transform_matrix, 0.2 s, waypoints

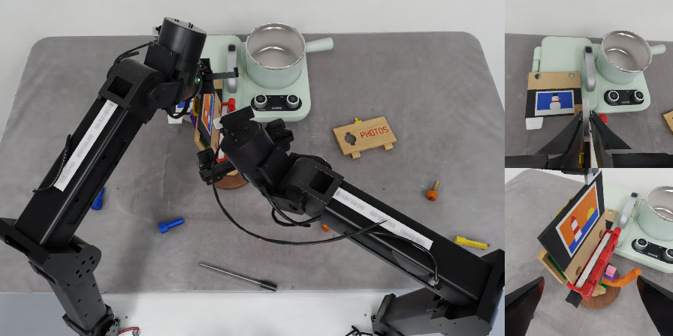R 319 17 273, 69 36 -63, 44 -90 -2, 90. L 449 81 306, 70 -15 -69, -4 -98 17, 5. Camera -12 -12 873, 42 -1 -91, -1 -100 0
right matrix: 0.569 0.440 0.695 0.319 0.259 -0.898 0.356 0.017 0.780 -0.022 -0.625 0.273; gripper: 0.090
left matrix: 0.710 -0.044 0.703 0.449 0.091 -0.984 -0.153 0.081 0.699 0.173 -0.694 0.306; gripper: 0.005

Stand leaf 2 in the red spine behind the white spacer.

right matrix: 0.570 0.439 0.695 0.318 0.260 -0.898 0.354 0.017 0.780 -0.021 -0.626 0.273; gripper: 0.091
left matrix: 0.712 -0.033 0.702 0.449 0.105 -0.983 -0.152 0.080 0.695 0.182 -0.696 0.300; gripper: 0.000
